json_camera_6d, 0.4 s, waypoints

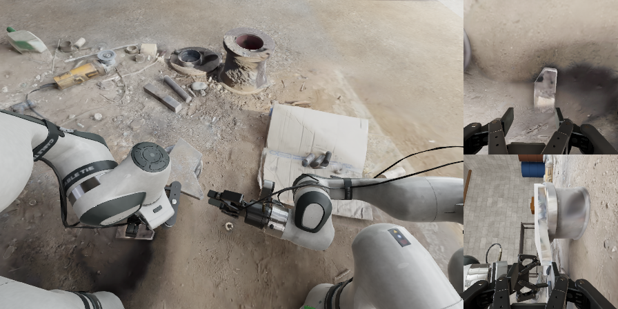R -61 131 712, -94 -30 16, -4 56 83, 54. L -284 187 692, -39 53 75, -2 81 -58, 67. Camera 769, 5 -58 -81
{"right": {"position": [-0.061, 0.131, 0.712], "rotation": [0.339, -0.774, 0.536, -0.041, 0.557, 0.830], "gripper": 0.054}, "left": {"position": [-0.284, 0.187, 0.692], "rotation": [0.921, 0.241, 0.305, -0.021, 0.814, -0.581], "gripper": 0.067}}

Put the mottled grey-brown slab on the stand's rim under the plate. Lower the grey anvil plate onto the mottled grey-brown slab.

{"right": {"position": [-0.069, 0.136, 0.725], "rotation": [0.345, -0.773, 0.533, -0.043, 0.554, 0.831], "gripper": 0.054}, "left": {"position": [-0.287, 0.204, 0.705], "rotation": [0.921, 0.240, 0.307, -0.020, 0.816, -0.577], "gripper": 0.067}}
